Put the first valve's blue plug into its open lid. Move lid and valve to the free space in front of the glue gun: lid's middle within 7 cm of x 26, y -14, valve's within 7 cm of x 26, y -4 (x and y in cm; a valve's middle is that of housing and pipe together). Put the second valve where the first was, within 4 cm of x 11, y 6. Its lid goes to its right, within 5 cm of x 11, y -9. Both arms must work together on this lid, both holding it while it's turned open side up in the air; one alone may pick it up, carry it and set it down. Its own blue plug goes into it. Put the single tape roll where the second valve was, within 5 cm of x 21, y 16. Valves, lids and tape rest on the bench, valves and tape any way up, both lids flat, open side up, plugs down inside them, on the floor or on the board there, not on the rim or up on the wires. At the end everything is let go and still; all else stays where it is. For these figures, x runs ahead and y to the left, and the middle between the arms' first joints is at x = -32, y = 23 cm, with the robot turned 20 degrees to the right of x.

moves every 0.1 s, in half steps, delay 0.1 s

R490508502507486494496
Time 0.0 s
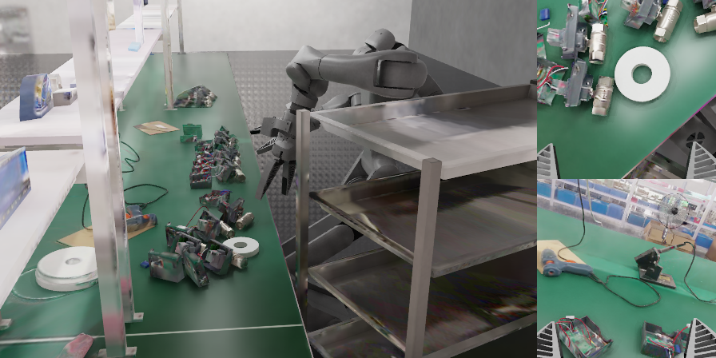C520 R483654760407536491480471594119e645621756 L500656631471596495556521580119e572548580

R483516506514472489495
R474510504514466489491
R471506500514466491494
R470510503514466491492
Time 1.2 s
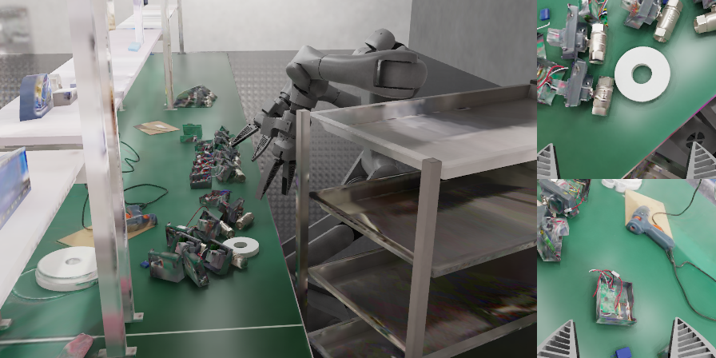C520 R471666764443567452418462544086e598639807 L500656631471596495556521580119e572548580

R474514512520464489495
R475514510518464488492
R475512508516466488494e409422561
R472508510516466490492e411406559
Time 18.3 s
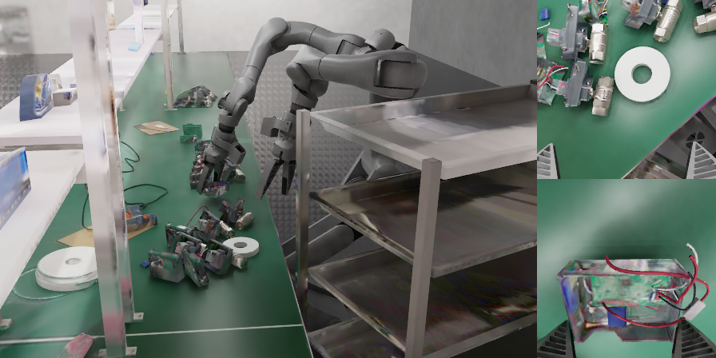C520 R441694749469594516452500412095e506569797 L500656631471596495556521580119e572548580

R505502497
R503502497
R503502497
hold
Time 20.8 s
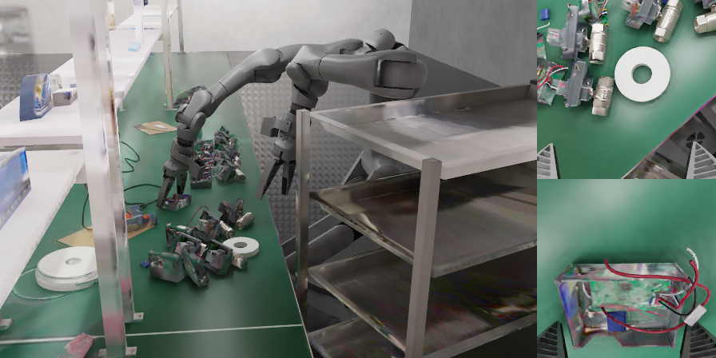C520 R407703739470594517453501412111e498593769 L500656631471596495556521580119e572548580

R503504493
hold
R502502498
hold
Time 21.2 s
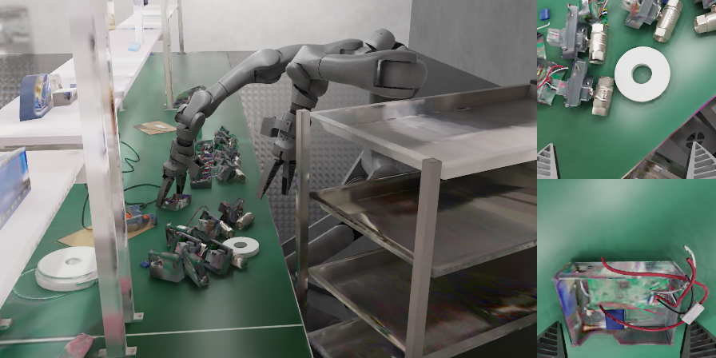C520 R407703738470594517453501412111e498592769 L500656631471596495556521580119e572548580

R503500497
R510472492
R518444488
R523424485496500499500
R532420478492500494500
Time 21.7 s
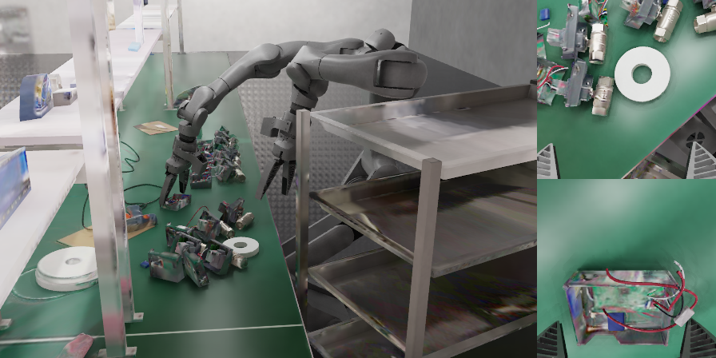C520 R412696736472595516454502411111e498586771 L500656631471596495556521580119e572548580

R542420468491500486505
R554422459487498480505
R560426456487498478505
R559426460487498480500
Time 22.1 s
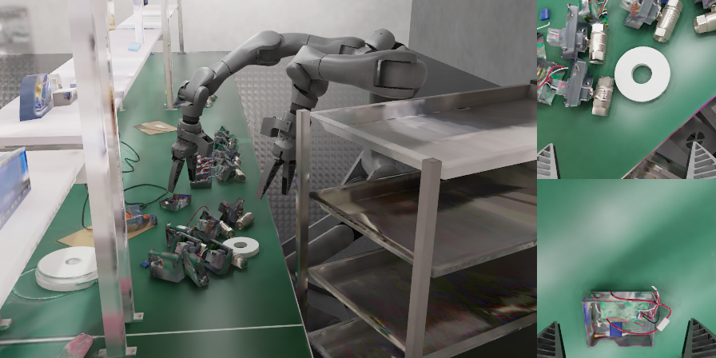C520 R424682728486599508454501411116e498578775 L500656631471596495556521580119e572548580

R558428458487498480500
R560428458489498478500
R532454477493498487500e500474492
R503482493e501480496
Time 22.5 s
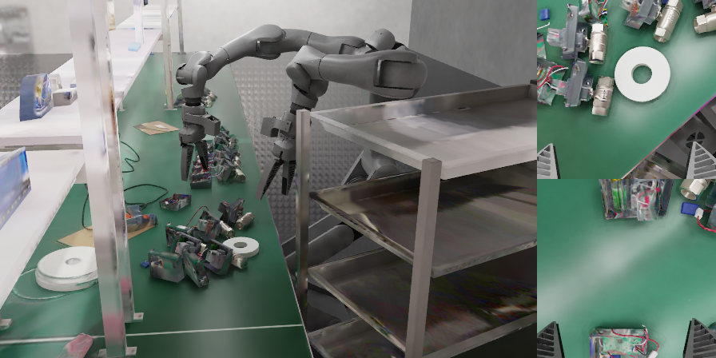C520 R436670720500600501456501410117e498574775 L500656631471596495556521580119e572548580

R494492499
R498496498
hold
hold
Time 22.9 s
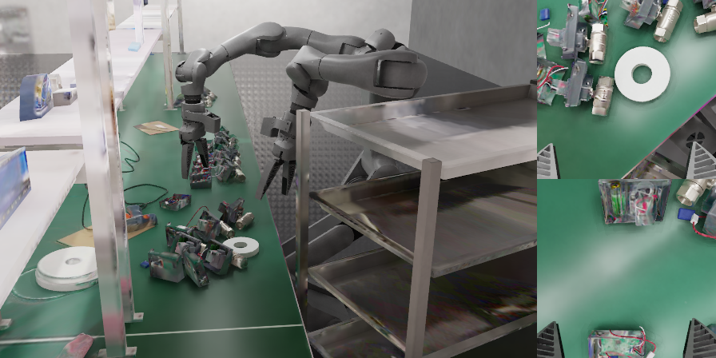C520 R435669720499600501456500410117e498572775 L500656631471596495556521580119e572548580

hold
R518510488497500497500e499500496
R562536457492496483500e497506488
R607556429487496470500e494512475
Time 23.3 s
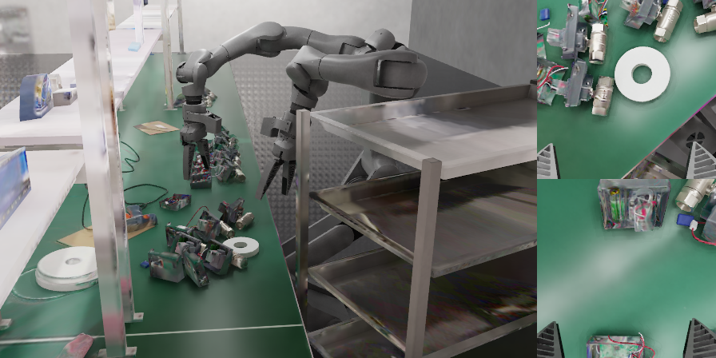C520 R440672717504600498456500410117e497572774 L500656631471596495556521580119e572548580

R630560414484494465500e495516468
R620552422485496469500e495518470
R580532447491498479500e498514480
R534514480498498490500e499508488
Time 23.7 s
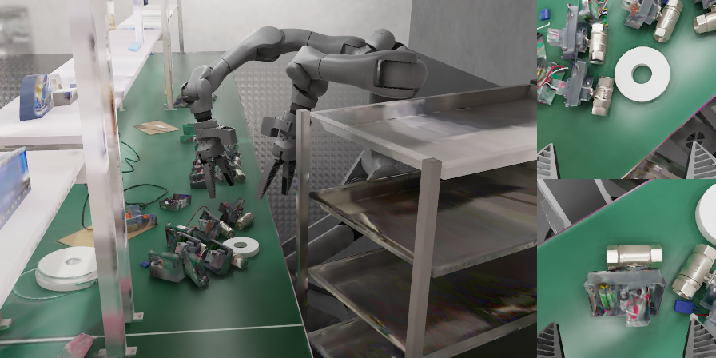C520 R462681702525596488458500409117e497574770 L500656631471596495556521580119e572548580

R512508497
R504504501
R504504501
R504504501
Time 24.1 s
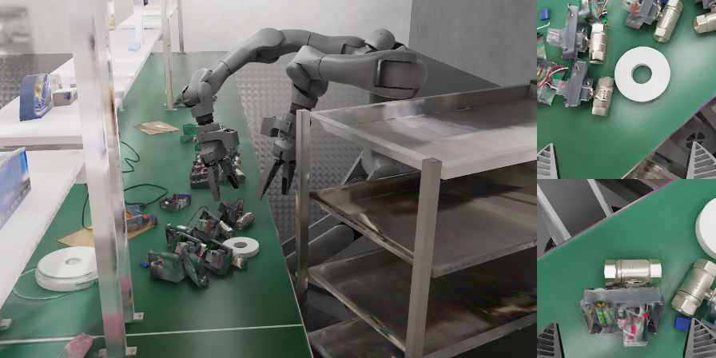C520 R464682701526596488458500409117e497575768 L500656631471596495556521580119e572548580

R504504501
R502502502
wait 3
R513518495498504500500
R526536488498506500500
R526538490
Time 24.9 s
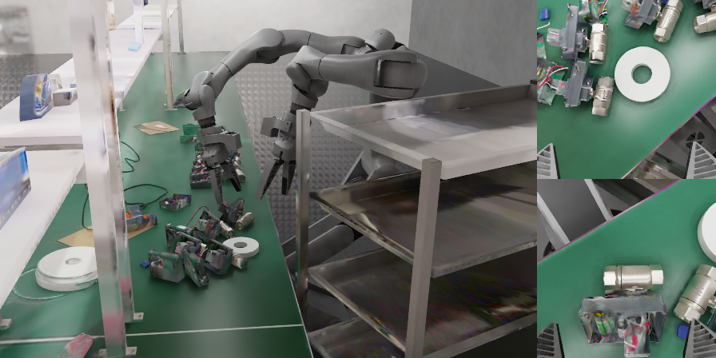C520 R468686699527595486456500410117e497575769 L500656631471596495556521580119e572548580

R523536491
R515530495
R509526496e500496490
R502516500502500502460e500494490
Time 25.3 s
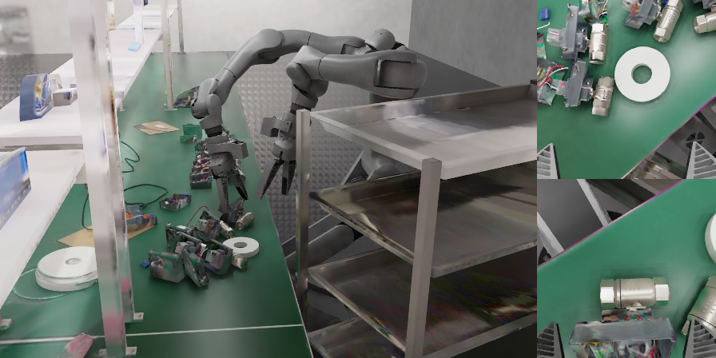C520 R472693699527595487456500410117e497575769 L500656631471596495556521580119e572548580

R499500494500500502460
R498498498500500502460
R496496499500500502460
R494496499500500502460
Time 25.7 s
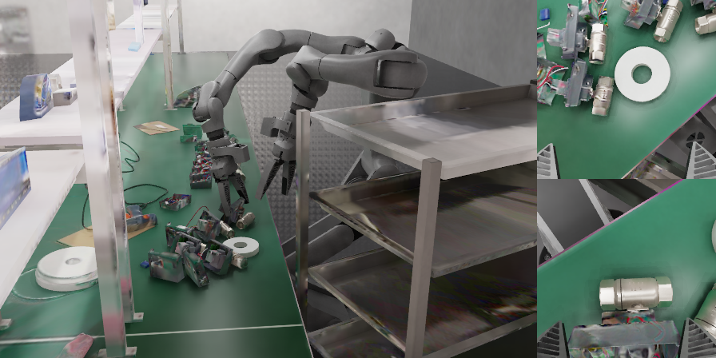C520 R472694698527596487456500410107e497574768 L500656631471596495556521580119e572548580

R494482499
R494470499
R496448499
R498432498
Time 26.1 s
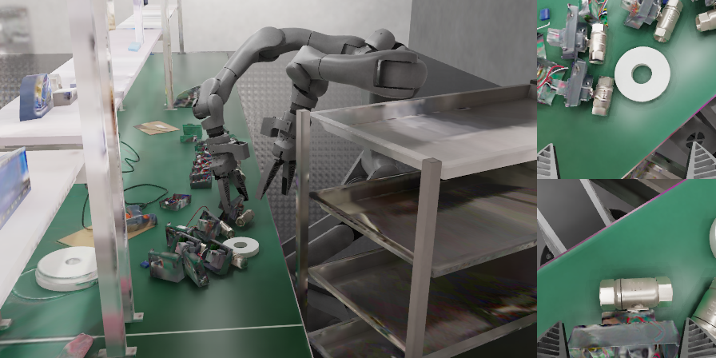C520 R472689699526596488456501410107e497572769 L500656631471596495556521580119e572548580

R495452495
R495480495
R499494494
R499494494
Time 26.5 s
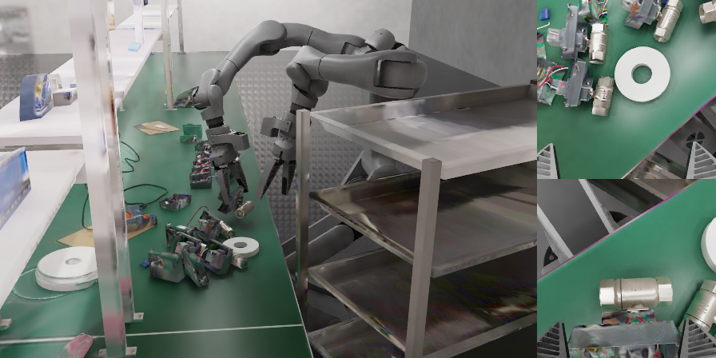C520 R472683698526596488456500410107e497568770 L500656631471596495556521580119e572548580

R499494494
R499494494
R499496496
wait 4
R482500512498516498490
R465500526498532498490
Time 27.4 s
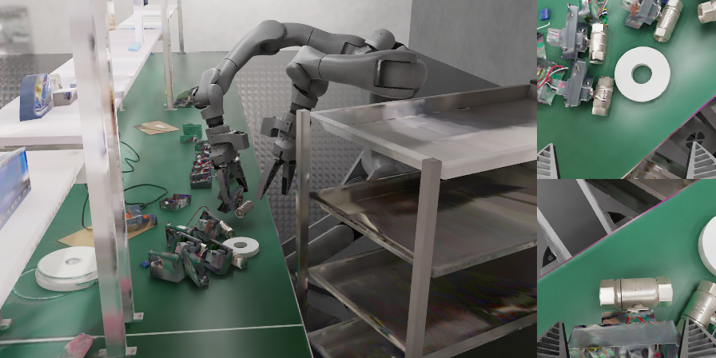C520 R471682698526595486453500412107e497567771 L500656631471596495556521580119e572548580

R453502535500540500490
R453502535502540502490
R454502531502538502490
R453502527500538500490
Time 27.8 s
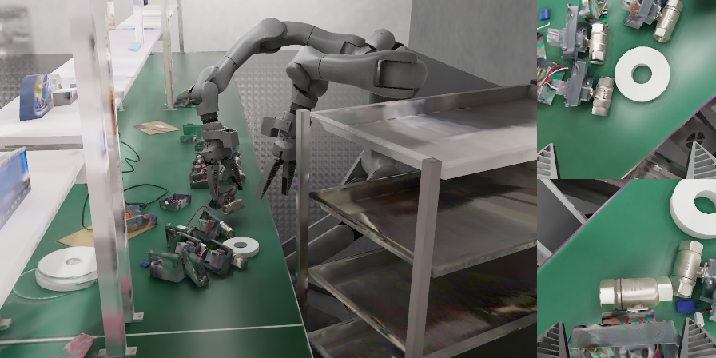C520 R462682703521595479430500428107e499567777 L500656631471596495556521580119e572548580

R453502519500538500490
R450504515502538500490
R451504511502538502490
R452506507500538502490
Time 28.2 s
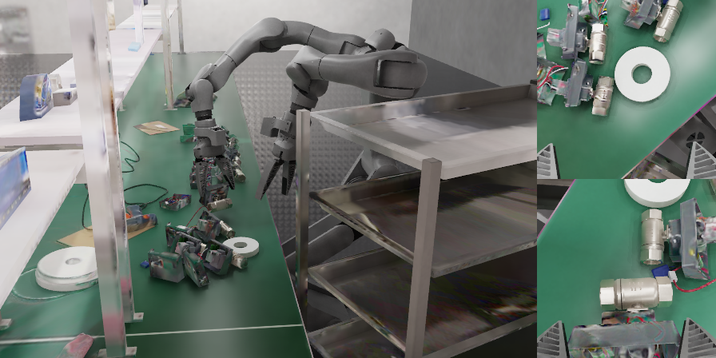C520 R452682705515595474413500450107e499567779 L500656631471596495556521580119e572548580

R457504499500538500490
R453502492500538500490
R453506490502538500490
R455508490502538500490
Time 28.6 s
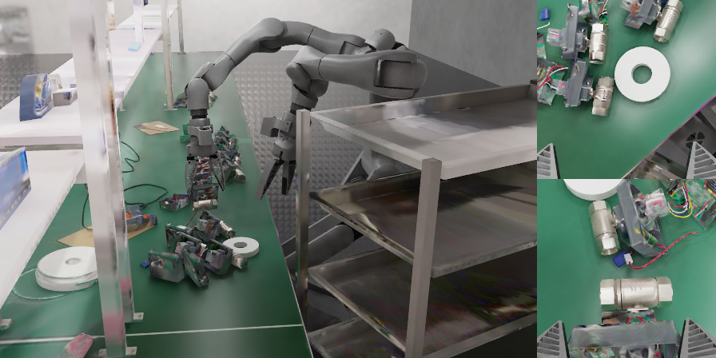C520 R443681704507595471403500476107e499567778 L500656631471596495556521580119e572548580

R455508490502538502490
R455508492502536502490
R457508491502536500490
R457508489500538500490
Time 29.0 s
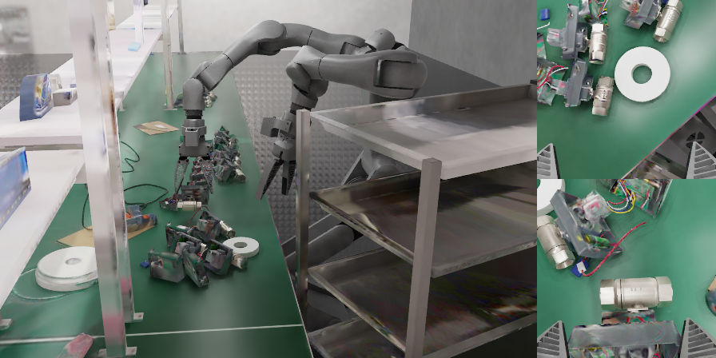C520 R433681701499595470400500503107e498570773 L500656631471596495556521580119e572548580

R466530493502528500490
R477552497502520500490
R493554497502510500490
R502546500
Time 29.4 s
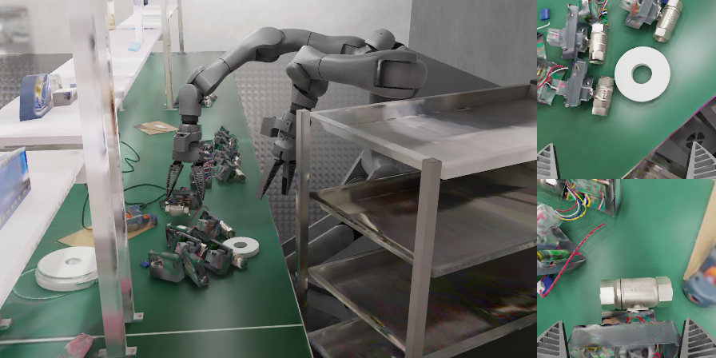C520 R428688700494595471402500519107e497575769 L500656631471596495556521580119e572548580

R500532500
R500524500
R498514500500498502514
R498508502500498502514
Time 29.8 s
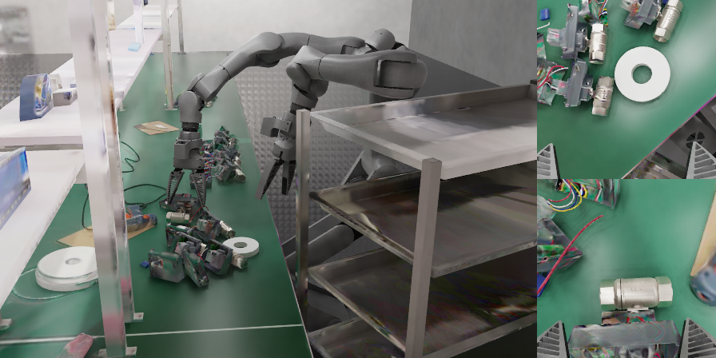C520 R428692700494595471402500520107e497578768 L500656631471596495556521580119e572548580

R498506502500498502513
R499506504
R497506503
R497504503
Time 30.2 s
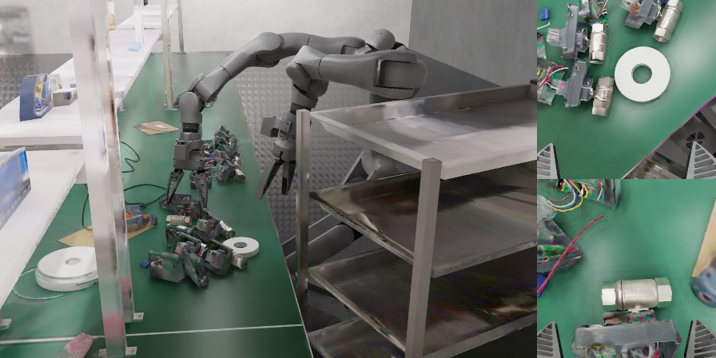C520 R428692700494595470402500519119e497578769 L500656631471596495556521580119e572548580

R499504504
R503468514
R505432523
R499408533
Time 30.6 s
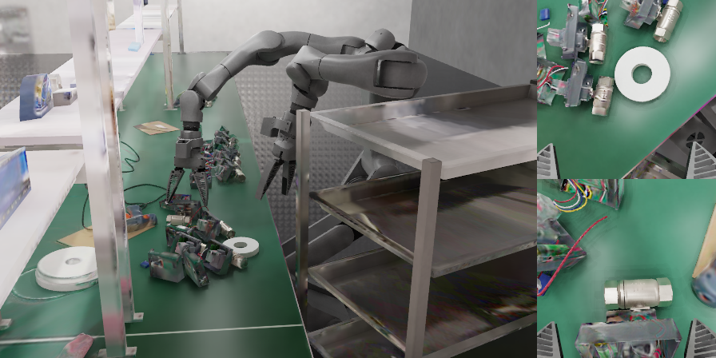C520 R429686701494595471402500518119e497574771 L500656631471596495556521580119e572548580

R499404533
R497440521
R496476509
R501498506
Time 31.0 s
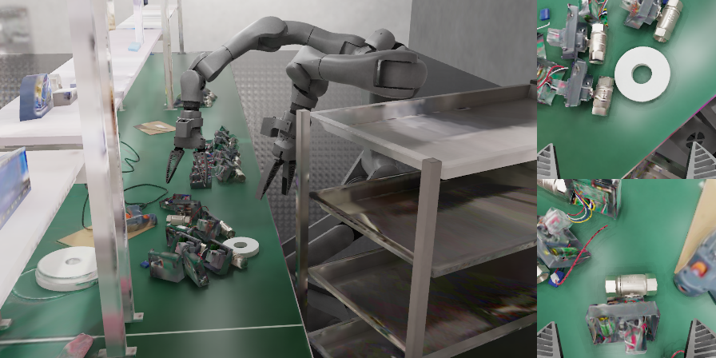C520 R429675705493595471402499518119e498566775 L500656631471596495556521580119e572548580

R501500506
R501498506
R501498506
hold
hold
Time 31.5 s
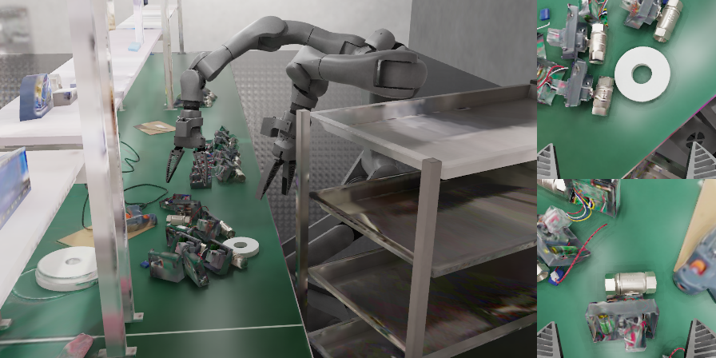C520 R429674705494595471402499518119e499566776 L500656631471596495556521580119e571548580

hold
R501496504490500502500 L491504506498510498500
R501490506481500506500 L483508514495520497500
R498484509478502511500 L482514512493524495500
R497488505485502507500 L492514508495516497500e474466520
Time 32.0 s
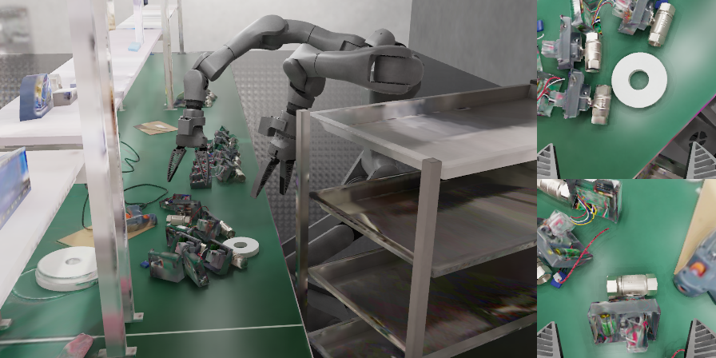C520 R430673707490592462402497519119e501566784 L496656634471596496564522573119e567545582

R497486505483500508500 L494514508495516497500e476464522
R497486505480500511500 L469496515494522501500
R494484512478500511500 L473504516493524497500
R495488507485500507500 L489510507493516497500
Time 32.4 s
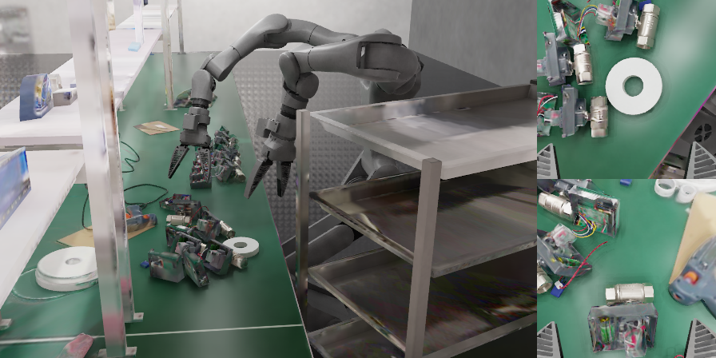C520 R430671708485586451402495520119e506567795 L493658637472596497574523563119e562540586

R495488507483500508500 L493514506493516497500
R495486507480500511500 L484512512493522497500e474470528
R496488511478500511500 L485516516493524495500e469464536
R499494506485500507500 L478498513496516501500
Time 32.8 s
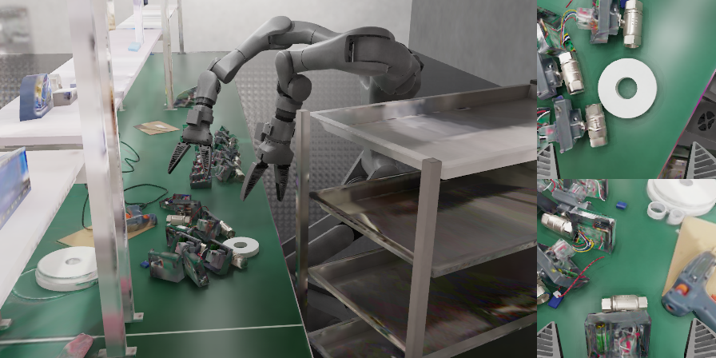C520 R429668709480577440403491521119e511570804 L491661639474597497583524551119e556536590

R500494508485500507500 L482502512496516499500
R500492508482500510500 L477508515495520497500e476474530
R501492512478500511500 L479514517495524497500e471470537
R502496508485500507500 L478502513496516501500
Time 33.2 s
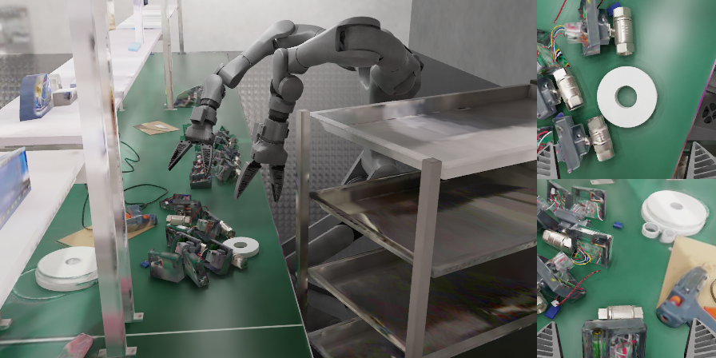C520 R429665710476568431403488522119e517575811 L487663642476597497589523538119e551532596

R502498508485500505500 L481502515496516501500
R499492506481500508500 L479506517496522499500
R501492512478500511500 L478510519495524497500e473482537
R500494508485500507500 L485508514495516497500e480482531
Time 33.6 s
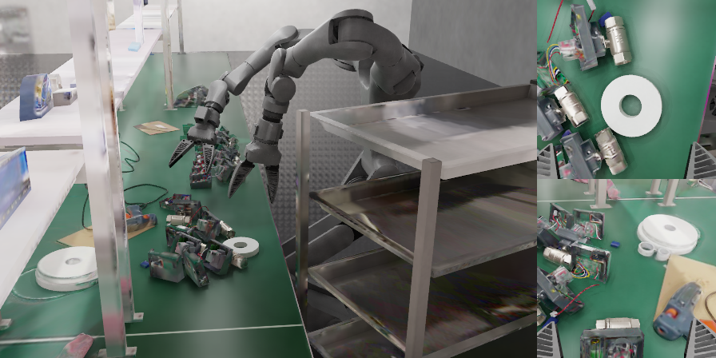C520 R429663712473557423404486524119e521580815 L484664645477597498594523525119e548529600

R500496508485500507500 L480504513496516499500
R499488506482500510500 L477508515496522499500
R501490512478500511500 L480512519495524497500
R500494508485500507500 L487508513496516499500
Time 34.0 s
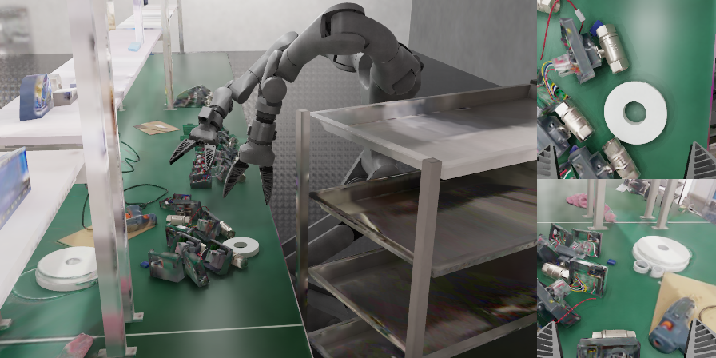C520 R429661713469545416405483526119e525586818 L480665647478597498597523511119e543527606

R504496507485500505500 L485508514496516499500
R501486506479500509500 L481510517495522497500
R502490510478500511500 L480512519495524497500
R503496505485500507500 L487508513496516499500
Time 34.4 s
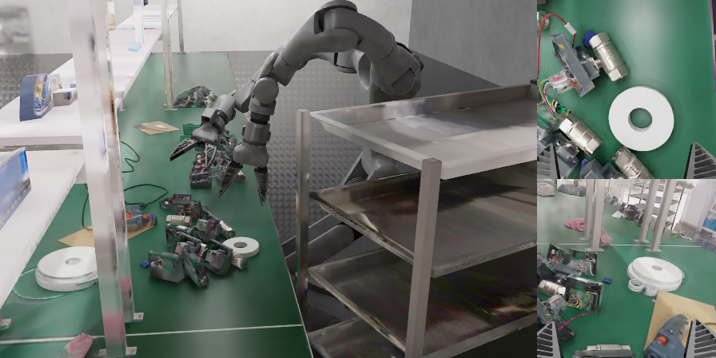C520 R429659715467533412406481528119e527592818 L476667650478598497598521497119e540526611

R503496505485500505500 L486508511495516497500
R501486504481500508500 L479510515495522497500
R504492507479498509500 L478512519495524497500
R505496503485498507500 L487510513496516499500
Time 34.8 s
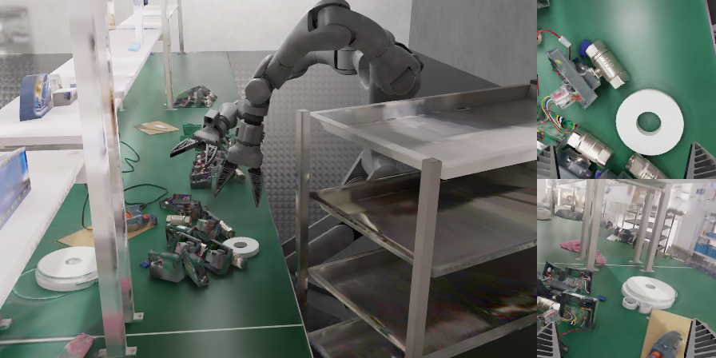C520 R429656717465520408407480531119e528597817 L473668653480598497597519483119e536526615

R508506498495500503500 L487510513496516499500
R503500497 L481510515495522497500
R502496498 L479512517495526497500
L487508513495516497500
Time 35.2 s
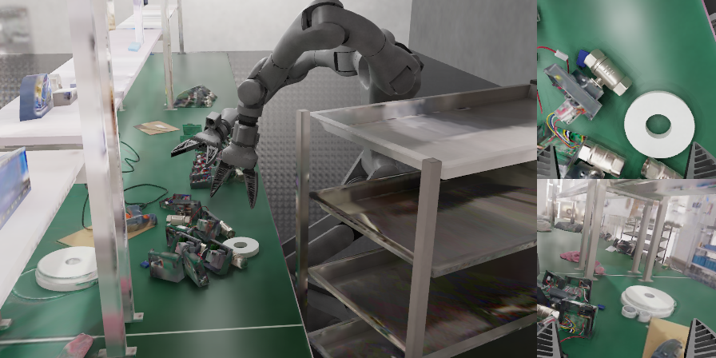C520 R430657717465517408407480531119e528600816 L469670656480598496593518469119e533527620

L489508513495516497500
L481510517495522497500
L480514519495524497500
L487510513496516499500
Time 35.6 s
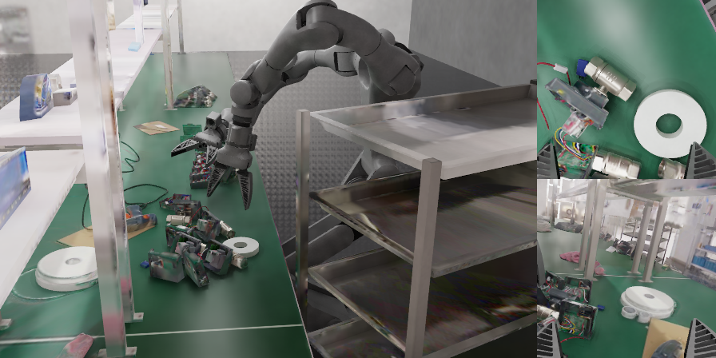C520 R430657717465517408407480531119e528600816 L465672659482598496589515456119e530528624

L488510511495518497500
L483510514495522497500
L479512517495524497500
L486510511495516497500
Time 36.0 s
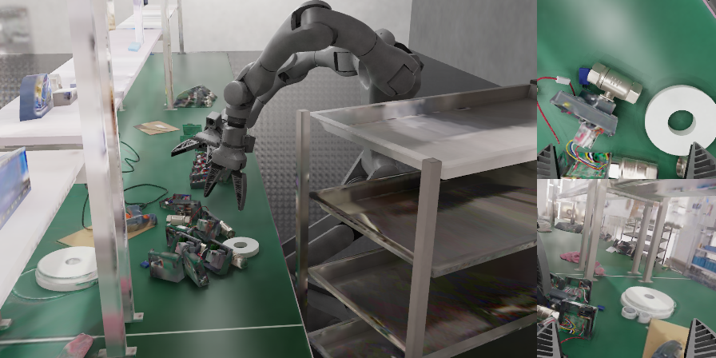C520 R430657717465517408407480531119e528601816 L462673661482598495582512444119e527530628

L488510511495516497500
L485510516495522497500
L484510518495522497500
L485510516496518499500
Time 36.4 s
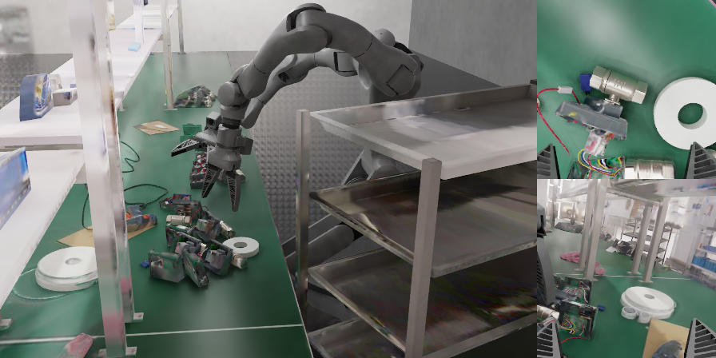C520 R430657717465517408407480531119e528601816 L459675664484598494574508434119e524532632

L487508513498516498500
L488508511497516497500
L488508511496514499500
L490508510496514499500
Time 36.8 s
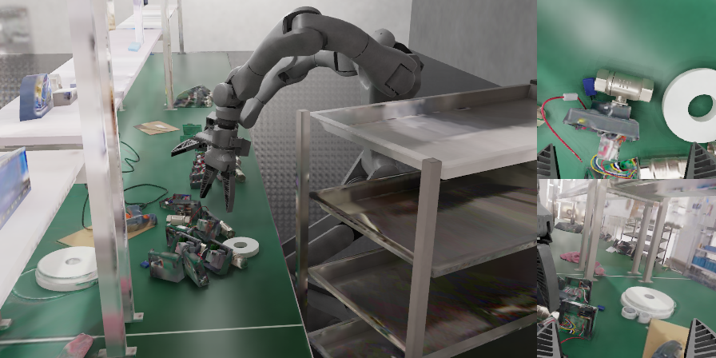C520 R430657717465517408407480531119e528601816 L456677666484598493567506426119e522534635

L492506510498512498500
L492504508498510498500
L493504506498508498500
L495504505498508498500
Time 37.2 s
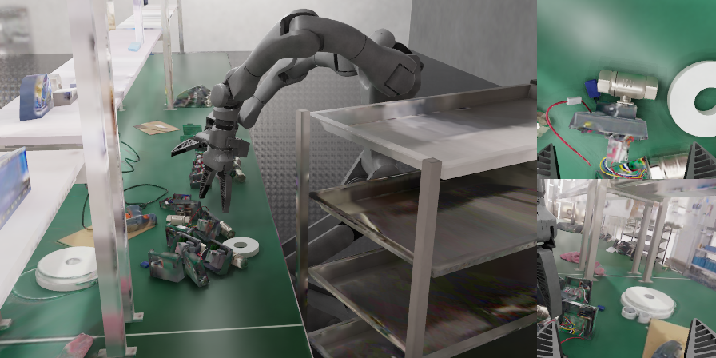C520 R430657717465517408407480531119e528601816 L455677667484598493562504422119e521536637

L495504505498510498500
L495504507498508498500
L495504507498508500500
L495504505498508500500
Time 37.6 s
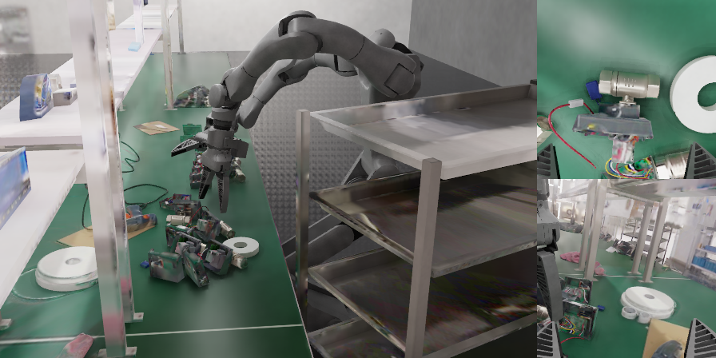C520 R430657717465517408407480531119e528601816 L454678668484598492558502419119e520537639

L495502505500506498500
L495502503
L497502503498506500500
L497504503498506500500
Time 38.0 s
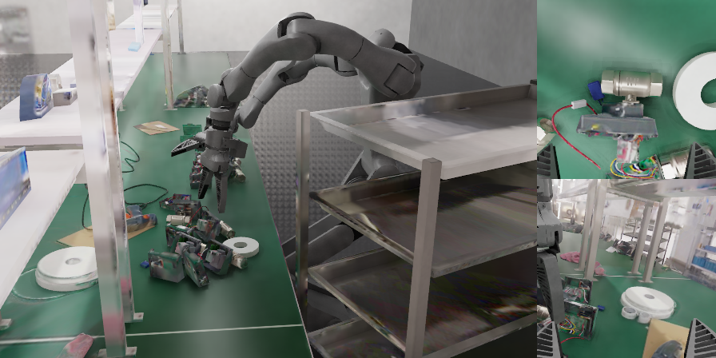C520 R430657717465517408407480531119e528601816 L452678669485598492556502417119e519538640

L497504505500506498500
L497502503
L497502503498506500500
L497502503498506500500e499500515
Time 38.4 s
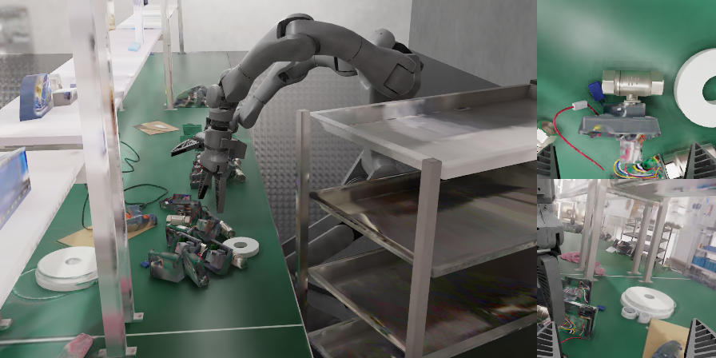C520 R430657717465517408407480531119e528601816 L452679669485599492553501415119e519538641

L497502505
L495500505500504500500
L497502507500506498500
L499502504
